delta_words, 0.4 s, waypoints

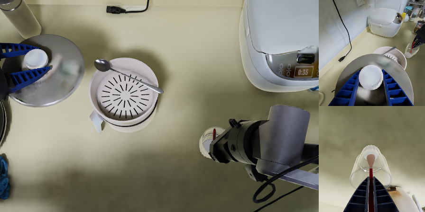R 169 759 156, -17 97 20, -77 0 -64, 8. L -232 529 267, 76 47 44, 50 1 -87, 44. Camera 874, 2 95 31, 100 -2 0

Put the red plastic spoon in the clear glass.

R down 1 near 2 tipaway 0 close 8 L right 88 down 79 away 12 tipaway 3 ccw 3 tipleft 3 close 44
